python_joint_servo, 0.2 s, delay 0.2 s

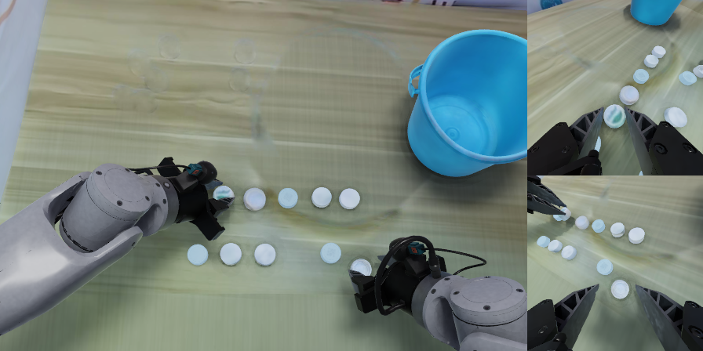R joints -62 -9 3 -133 81 13 -28, 234 -146 50, 38 36 -85, 41 -89 -20, 54. L joints 73 -36 -37 -110 -43 41 -8, 349 80 36, 32 -50 -80, -79 -61 7, 31. Camera 139 17 862, 28 0 -96, 1 -100 1
right.servo_j([-1.079, -0.159, 0.059, -2.317, 1.415, 0.229, -0.495])
right.gripper.move(0.054)
left.servo_j([1.275, -0.630, -0.643, -1.917, -0.746, 0.711, -0.147])
left.gripper.move(0.031)

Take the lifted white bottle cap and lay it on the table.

right.servo_j([-1.205, -0.217, 0.146, -2.334, 1.311, 0.284, -0.631])
right.gripper.move(0.055)
left.servo_j([1.225, -0.687, -0.614, -1.909, -0.727, 0.858, -0.104])
left.gripper.move(0.000)
